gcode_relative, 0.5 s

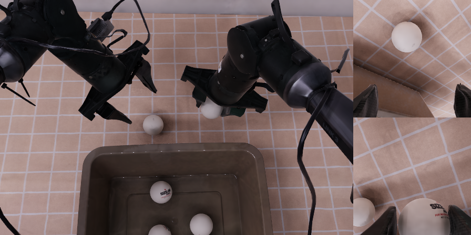R 383 -66 96, 7 18 -98, -30 -93 -19, 38. L 372 68 124, -9 -46 -89, 76 -60 23, 62. Camera 91 -8 709, 40 1 -92, 3 -100 0

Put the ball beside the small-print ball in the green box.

T1 G91 G1 X0.0 Y0.0 Z0.0 A0.0 B0.0 C0.0 S34.1
T2 G91 G1 X4.3 Y-2.0 Z-18.2 A-1.1 B3.2 C1.6 S62.0
